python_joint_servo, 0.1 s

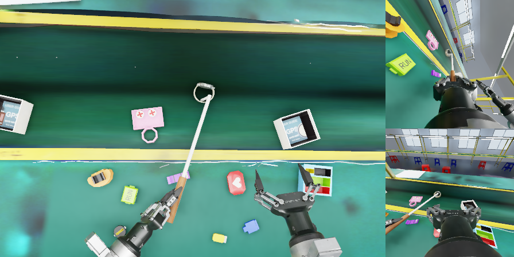R joints -87 39 18 136 58 -35 38, 431 -232 186, 82 9 -57, 14 -99 4, 102. L joints 87 -49 6 -114 -95 -5 -2, 370 6 93, 72 -63 -30, 4 -38 92, 20. Camera 430 12 868, 13 -6 -99, 0 -100 6
right.servo_j([-1.526, 0.681, 0.319, 2.372, 1.010, -0.618, 0.655])
right.gripper.move(0.102)
left.servo_j([1.523, -0.849, 0.096, -1.986, -1.666, -0.080, -0.027])
left.gripper.move(0.020)

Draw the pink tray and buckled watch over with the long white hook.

left.servo_j([1.645, -0.792, 0.093, -2.041, -1.636, -0.148, 0.032])
left.gripper.move(0.000)
